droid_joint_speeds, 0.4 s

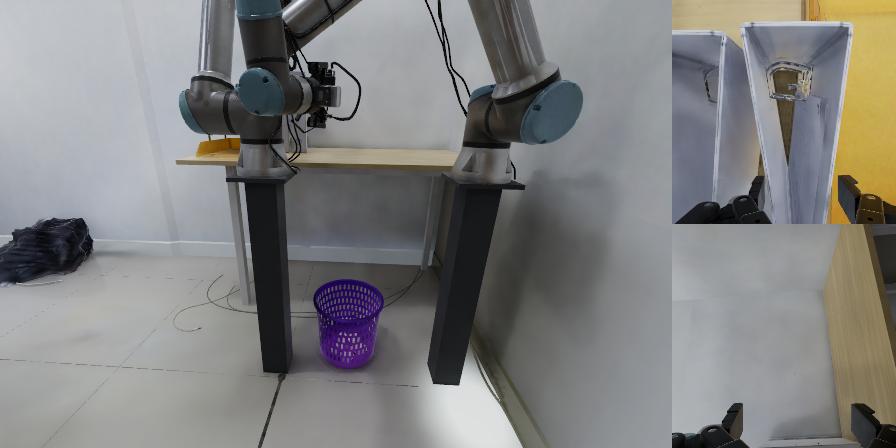R joints 192 -57 92 -30 -150 99, 14 116 207, 95 -31 5, 7 5 -100, 87. L joints 86 -69 65 -92 -88 -5, 679 402 337, 12 3 -99, -3 100 2, 63. Camera -804 40 149, 94 6 -35, 7 -100 1

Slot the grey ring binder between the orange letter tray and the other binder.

[0.00, 0.00, 0.00, 0.00, 0.00, 0.00, 0.00, -0.01, -0.18, 0.01, 0.06, 0.01, -0.01, 0.00]
